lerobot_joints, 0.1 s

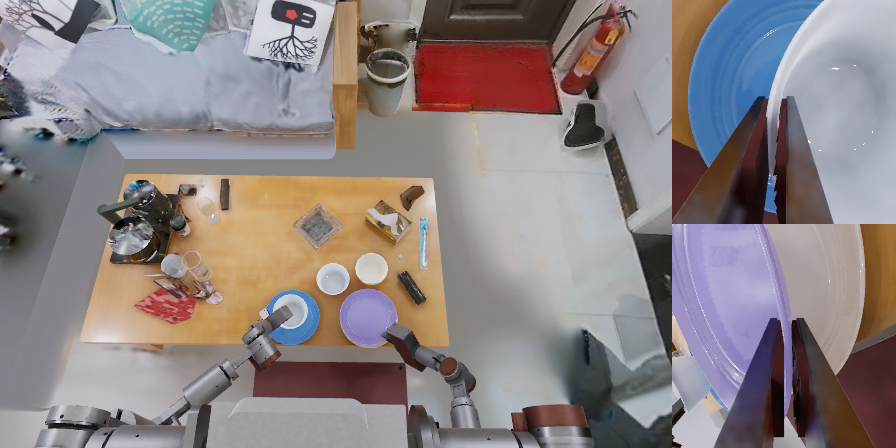R joints 86 -86 -89 -68 55 45 13, 344 -197 66, 45 53 -72, -55 -47 -69, 3. L joints -81 -92 139 -90 21 69 -89, 388 181 89, 35 -8 -93, 55 -79 27, 3. Camera 42 -49 1547, 44 2 -90, 1 -100 -2
{"right_j1.pos": 85.6, "right_j2.pos": -86.1, "right_j3.pos": -89.0, "right_j4.pos": -67.7, "right_j5.pos": 54.8, "right_j6.pos": 45.4, "right_j7.pos": 13.1, "right_grip.pos": 3, "left_j1.pos": -81.5, "left_j2.pos": -91.6, "left_j3.pos": 138.6, "left_j4.pos": -89.9, "left_j5.pos": 20.6, "left_j6.pos": 69.0, "left_j7.pos": -88.7, "left_grip.pos": 4}

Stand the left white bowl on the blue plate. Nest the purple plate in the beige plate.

{"right_j1.pos": 86.0, "right_j2.pos": -86.0, "right_j3.pos": -89.1, "right_j4.pos": -67.0, "right_j5.pos": 55.1, "right_j6.pos": 45.3, "right_j7.pos": 12.6, "right_grip.pos": 0, "left_j1.pos": -81.4, "left_j2.pos": -91.7, "left_j3.pos": 138.6, "left_j4.pos": -89.3, "left_j5.pos": 20.8, "left_j6.pos": 68.7, "left_j7.pos": -88.9, "left_grip.pos": 0}
